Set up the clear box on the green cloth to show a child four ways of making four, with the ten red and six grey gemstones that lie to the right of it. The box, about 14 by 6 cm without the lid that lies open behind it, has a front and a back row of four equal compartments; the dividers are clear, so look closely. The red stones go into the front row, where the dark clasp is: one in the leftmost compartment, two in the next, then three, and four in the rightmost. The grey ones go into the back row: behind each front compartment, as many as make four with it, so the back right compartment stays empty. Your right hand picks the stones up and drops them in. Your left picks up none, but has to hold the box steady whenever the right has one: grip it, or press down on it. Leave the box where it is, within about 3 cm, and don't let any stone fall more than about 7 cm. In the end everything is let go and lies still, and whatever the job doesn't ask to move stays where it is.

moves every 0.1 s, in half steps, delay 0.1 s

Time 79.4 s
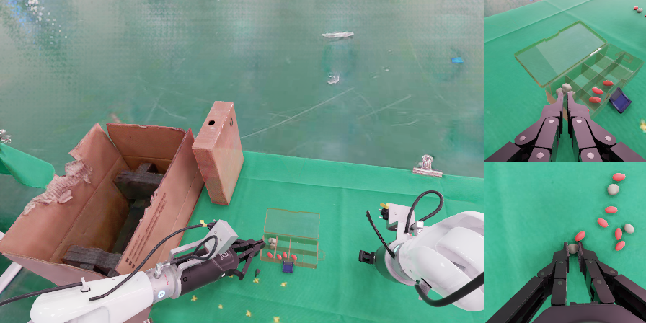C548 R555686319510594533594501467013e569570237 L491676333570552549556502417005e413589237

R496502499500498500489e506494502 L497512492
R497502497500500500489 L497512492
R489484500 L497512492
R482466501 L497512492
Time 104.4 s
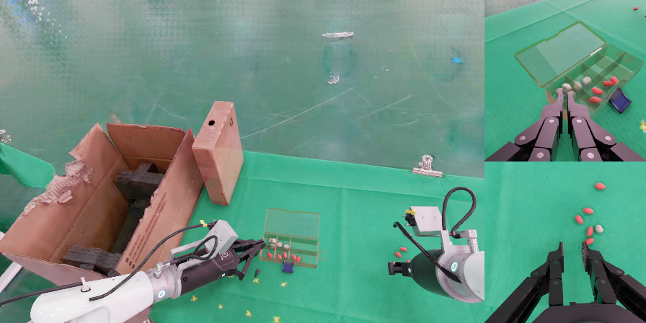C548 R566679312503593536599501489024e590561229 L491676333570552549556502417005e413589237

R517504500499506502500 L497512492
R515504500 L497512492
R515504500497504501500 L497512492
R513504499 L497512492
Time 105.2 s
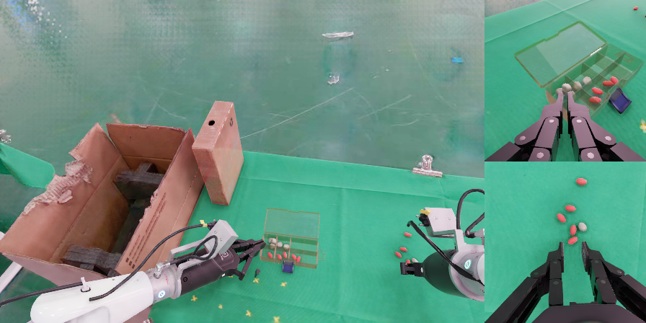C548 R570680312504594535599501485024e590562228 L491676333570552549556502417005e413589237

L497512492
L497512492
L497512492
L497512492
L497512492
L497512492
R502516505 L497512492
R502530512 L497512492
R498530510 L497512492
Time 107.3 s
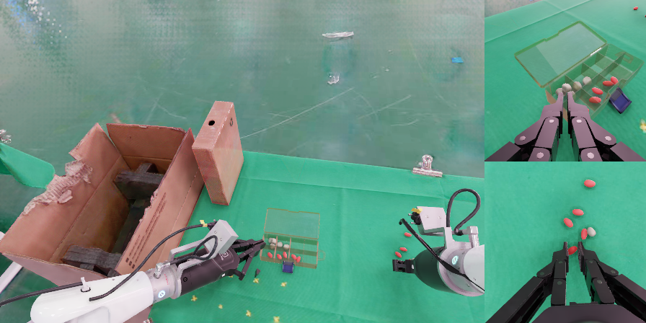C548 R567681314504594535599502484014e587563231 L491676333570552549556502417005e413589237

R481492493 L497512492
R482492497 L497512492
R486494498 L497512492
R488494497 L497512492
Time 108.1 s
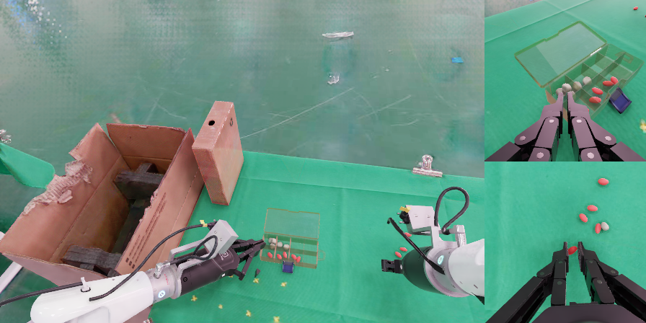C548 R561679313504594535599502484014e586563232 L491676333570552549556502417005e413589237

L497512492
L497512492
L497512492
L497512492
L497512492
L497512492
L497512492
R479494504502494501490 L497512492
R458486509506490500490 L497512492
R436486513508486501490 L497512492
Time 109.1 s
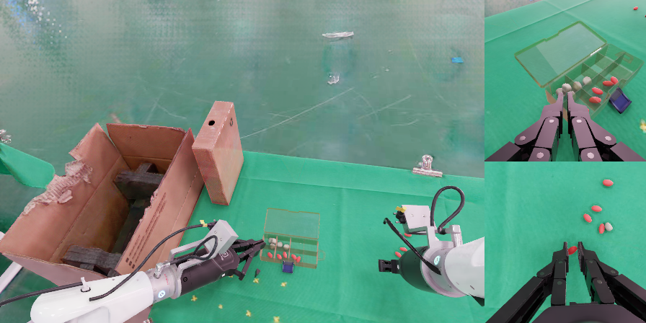C548 R555677315502593538599502489014e585563232 L491676333570552549556502417005e413589237

R431492511508484501490 L497512492
R438496509506486500490 L497512492
R439496512508486501490 L497512492
R431496515508484501490 L497512492
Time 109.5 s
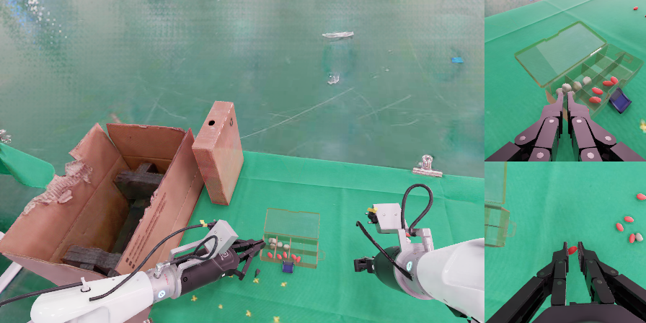C548 R542675317498590543600503500014e581565233 L491676333570552549556502417005e413589237

R435498511508486501490 L497512492
R435498512508486501490 L497512492
R433502512508484501490 L497512492
R434500514508486501490 L497512492
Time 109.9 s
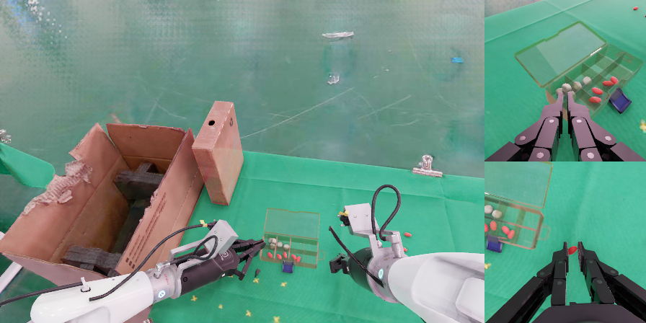C548 R530675320493588547599503509014e578568234 L491676333570552549556502417005e413589237

R437502511508486501490 L497512492
R432504514508486501490 L497512492
R439506512506486500490 L497512492
R441506513506486500490 L497512492
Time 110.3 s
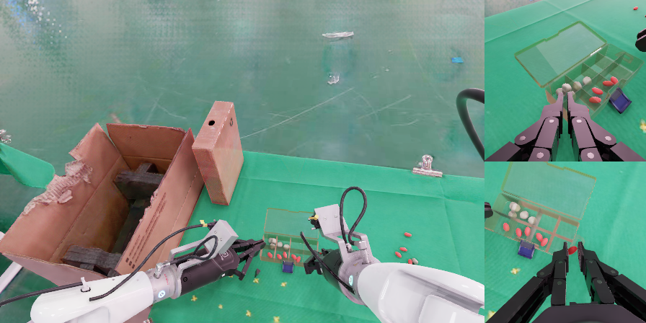C548 R515675323487585551598503521014e572571234 L491676333570552549556502417005e413589237

R444510512508488501490 L497512492
R454514507506490500490e477522493 L497512492
R470514505504492500490 L497512492
R487508506 L497512492
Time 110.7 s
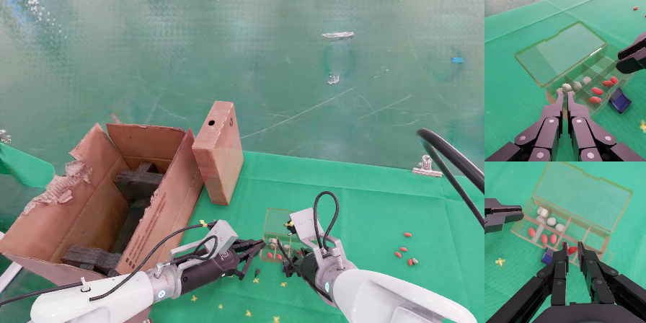C548 R508678324483583554596501527014e568574234 L491676333570552549556502417005e413589237

R492506503 L497512492
R497504501500500500514 L497512492
R500500500500498500506 L497512492
R500492500 L497512492
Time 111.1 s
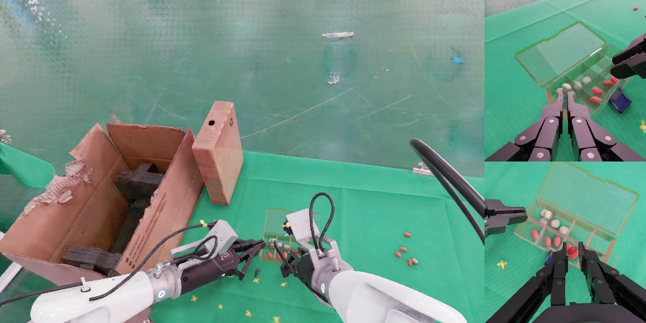C548 R507678325483583554596501528020e568574234 L491676333570552549556502417005e413589237

R502486501 L497512492
R531488504499506502500 L497512492
R562492506497510501500 L497512492
R558496506498508499500 L497512492
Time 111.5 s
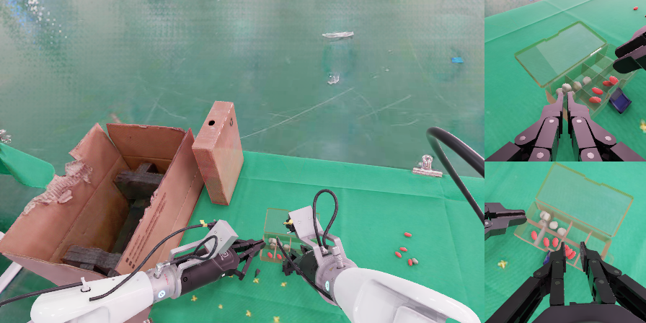C548 R513676325484583554597502525020e570573234 L491676333570552549556502417005e413589237

R551494508498508499508 L497512492
R558496506497510501508 L497512492
R570498509497510501506 L497512492
R571500507497510501500 L497512492
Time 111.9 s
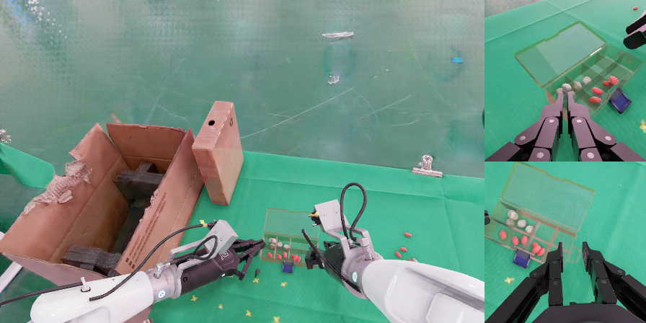C548 R524676326488584553598502520027e576570233 L491676333570552549556502417005e413589237

R572498510500510500500 L497512492
R569500511500510500500 L497512492
R568500508497510501500 L497512492
R571498511497512501500 L497512492
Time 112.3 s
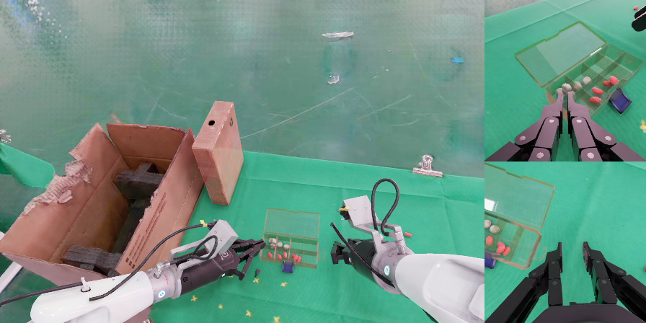C548 R538676328491584553599502514027e582568231 L491676333570552549556502417005e413589237

R569500511499512502500 L497512492
R567502510500510500500 L497512492
R572502510498510499500 L497512492
R567500510497510501500 L497512492
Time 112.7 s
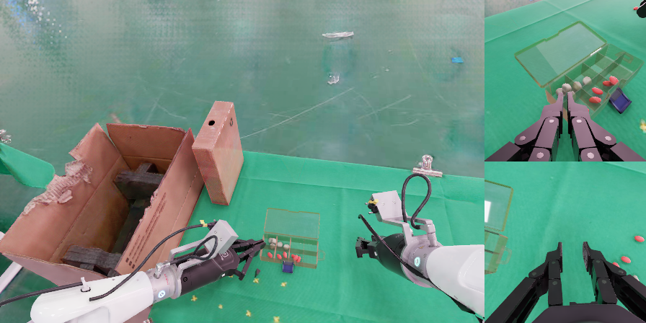C548 R554676330496585552600501506027e586566229 L491676333570552549556502417005e413589237

R566502512499512502500 L497512492
R566504512499512502500e507500492 L497512492
R561504509499510502500 L497512492
R537504504499506502500 L497512492
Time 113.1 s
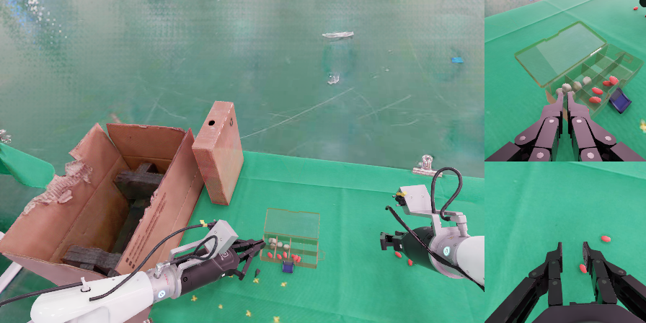C548 R566677332499586552600502500027e588564229 L491676333570552549556502417005e413589237

R531506504499504502500 L497512492
R529506508500506500500 L497512492
R531508508500508500500 L497512492
R520506508 L497512492
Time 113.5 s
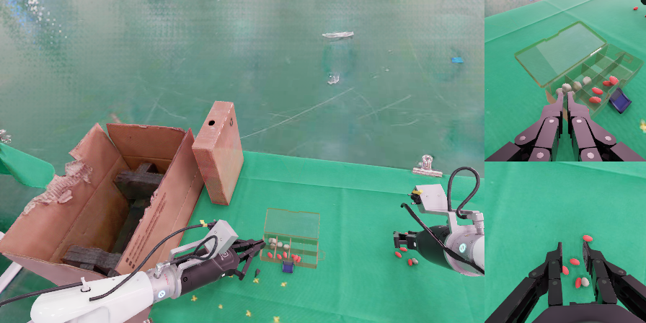C548 R572679332501586551600501496027e588564229 L491676333570552549556502417005e413589237

R517504507 L497512492
R514502508499504502500 L497512492
R512500507 L497512492
R510500506 L497512492
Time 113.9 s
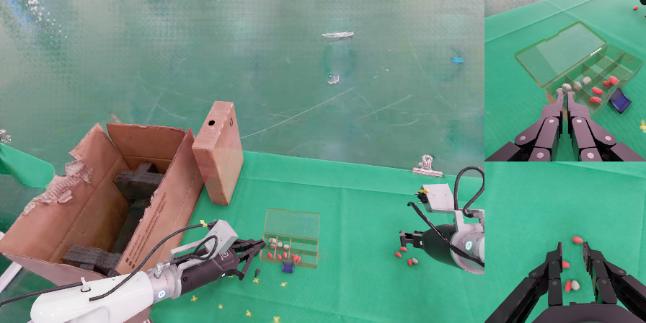C548 R575680333501586550600501495027e587564230 L491676333570552549556502417005e413589237

R514504503502504501500 L497512492
R511502504 L497512492
R506500502 L497512492
L497512492
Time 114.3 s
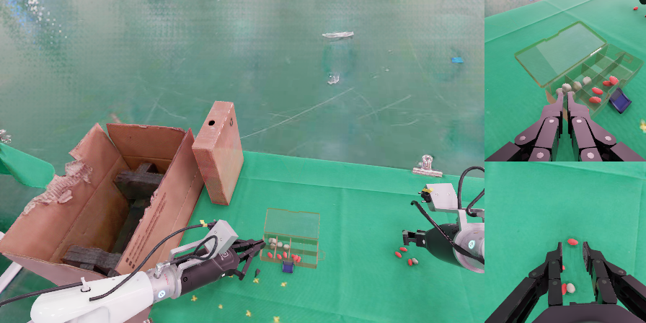C548 R577680333502586551600501494027e586564230 L491676333570552549556502417005e413589237

L497512492
L497512492
L497512492
L497512492
L497512492
L497512492
R503516508 L497512492
R502530516 L497512492
R496528516 L497512492
R492520514 L497512492
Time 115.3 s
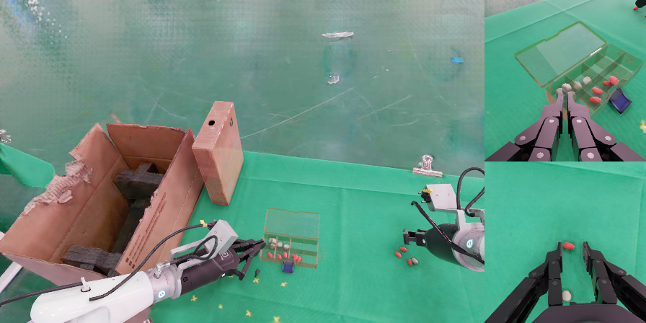C548 R578685336502586551600501494027e582566232 L491676333570552549556502417005e413589237

R494514509 L497512492
R494510504 L497512492
R497504503499500502474 L497512492
R497502501499500502473 L497512492
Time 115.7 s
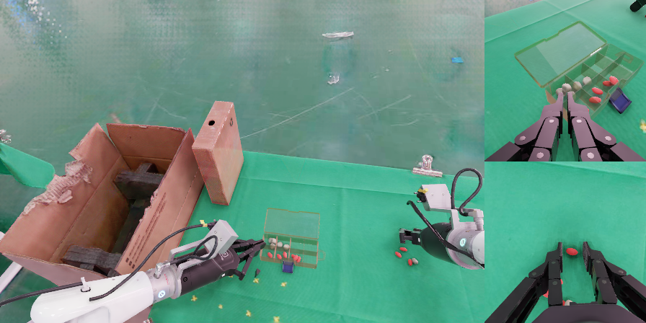C548 R578686338502586551600502493015e579567234 L491676333570552549556502417005e413589237

R494502498497500501485 L497512492
R494502498498500499487 L497512492
R496502499500500500487 L497512492
R499504497501498498487 L497512492
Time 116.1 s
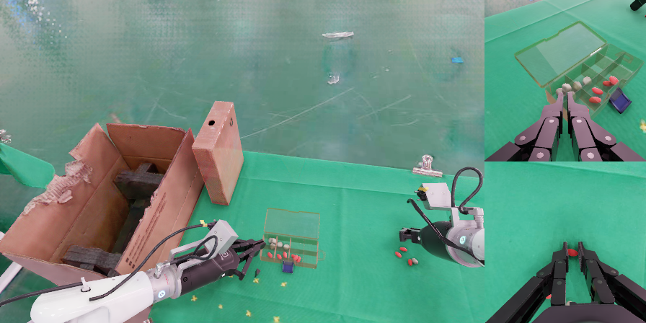C548 R578686338502586551600502493014e580566234 L491676333570552549556502417005e413589237

R493484497 L497512492
R484466496 L497512492
R484470498 L497512492
R487486495 L497512492
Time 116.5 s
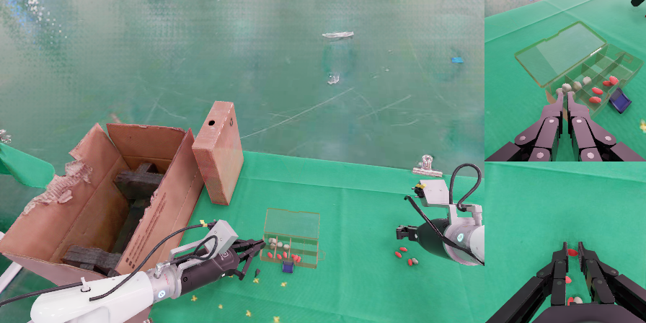C548 R574681338502586551600503492014e582565233 L491676333570552549556502417005e413589237

R488494493 L497512492
R489492496 L497512492
R491494496 L497512492
R491494496 L497512492
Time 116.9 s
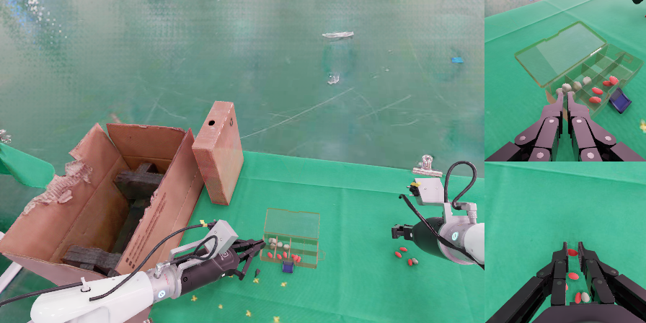C548 R571679337502586551600502493014e583564233 L491676333570552549556502417005e413589237

R491494496 L497512492
R493496497 L497512492
L497512492
L497512492
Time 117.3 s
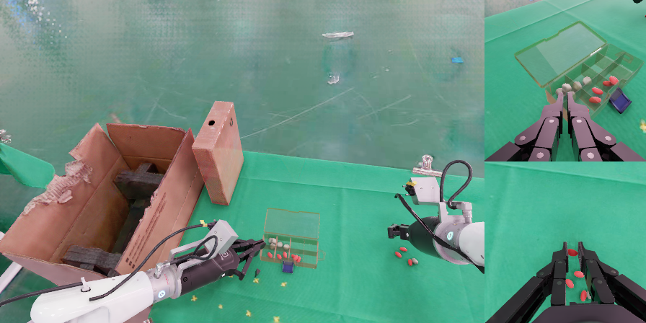C548 R570679337502586551600502493014e583564233 L491676333570552549556502417005e413589237

L497512492
L497512492
L497512492
L497512492
L497512492
L497512492
R478492495500496500490 L497512492
R454486490500494500490 L497512492
R438486488502492501490 L497512492
R433492484503490499490 L497512492
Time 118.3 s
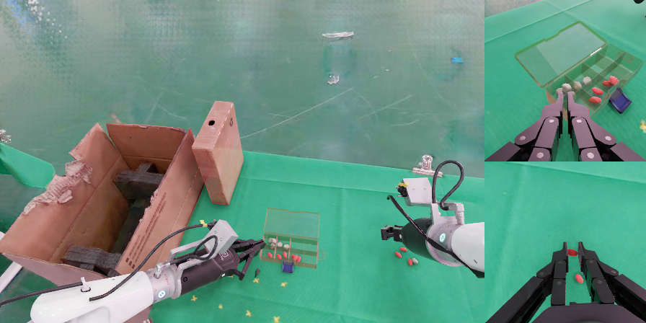C548 R560676335499585552600502497014e584565232 L491676333570552549556502417005e413589237

R438498482503490499490 L497512492
R436498483503490499490 L497512492
R431498483502490501490 L497512492
R431498483502490501490 L497512492
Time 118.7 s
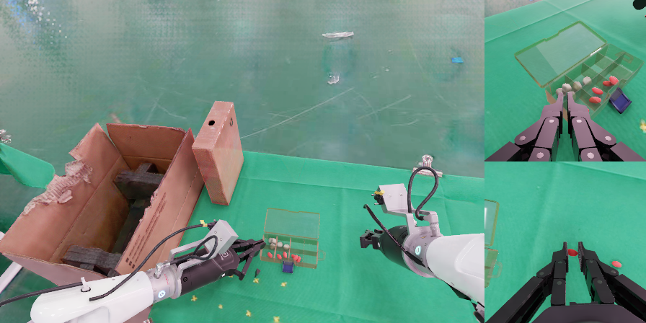C548 R547675331496584553600502504014e582567232 L491676333570552549556502417005e413589237

R436500483502490501490 L497512492
R429502482501490498490 L497512492
R433502484500492500490 L497512492
R429502484502490501490 L497512492
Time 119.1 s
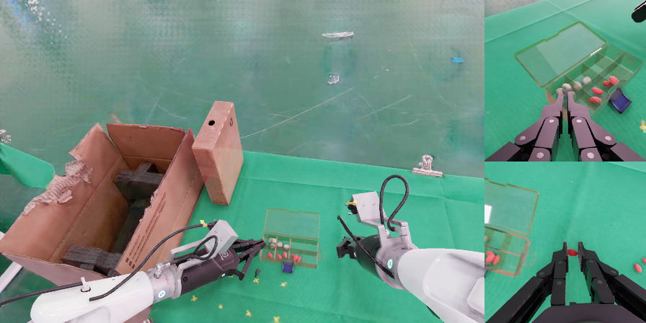C548 R535675329493584554600502509014e579569232 L491676333570552549556502417005e413589237

R431504483503490499490 L497512492
R429506482502490501490 L497512492
R434506486502492501490 L497512492
R440510484502492501490 L497512492
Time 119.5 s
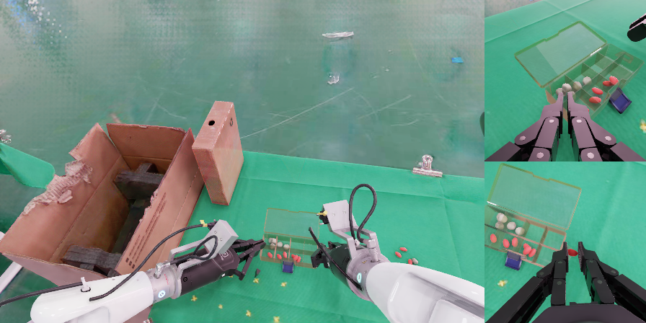C548 R521676325490583555599502516014e573573232 L491676333570552549556502417005e413589237

R447512487502492501490 L497512492
R464514492 L497512492
R481510499 L497512492
R490508498500498500490 L497512492
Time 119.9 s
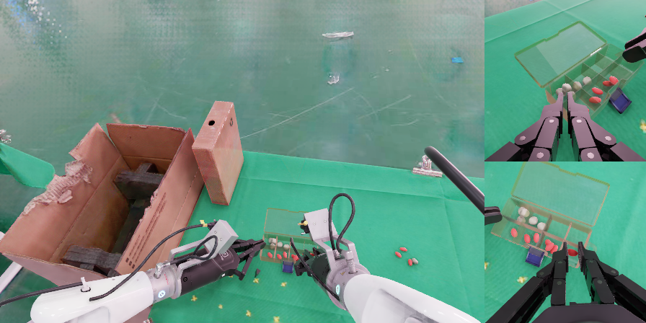C548 R515678324488583555598502519014e570575232 L491676333570552549556502417005e413589237

R496504499500498500514 L497512492
R496500499500498500509 L497512492
R498494499500500500506 L497512492
R498486499 L497512492
